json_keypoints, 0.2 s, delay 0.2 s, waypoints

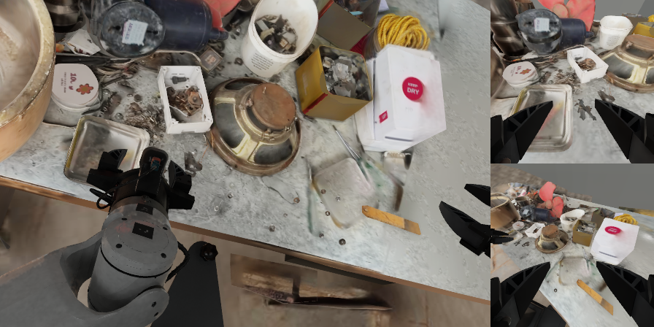R 253 -419 231, 76 30 -58, 36 -93 -2, 80. L 387 39 52, 73 -26 -63, -30 -95 5, 80. Camera 148 199 692, 31 -44 -84, -14 -90 41
{"right": {"points": [162.0, -455.0, 300.8, 234.8, -372.2, 231.9, 270.5, -465.6, 229.9]}, "left": {"points": [299.9, 70.3, 127.4, 372.3, -9.1, 54.2, 402.4, 86.1, 49.0]}}

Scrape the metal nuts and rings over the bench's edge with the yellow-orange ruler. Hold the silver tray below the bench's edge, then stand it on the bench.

{"left": {"points": [297.9, 69.2, 126.2, 370.6, -7.0, 49.9, 400.7, 88.4, 49.0]}}
